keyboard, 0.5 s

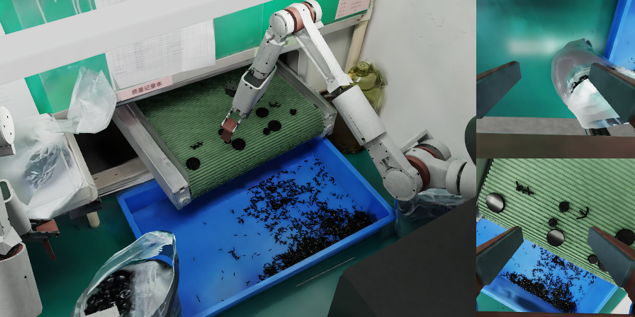R -8 790 793, -27 95 15, 49 0 87, 78. L -347 721 398, 1 100 1, 86 -2 51, 78. Camera 1014, 0 75 66, 100 0 0

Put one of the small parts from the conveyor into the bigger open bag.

R> a1 r1 x3
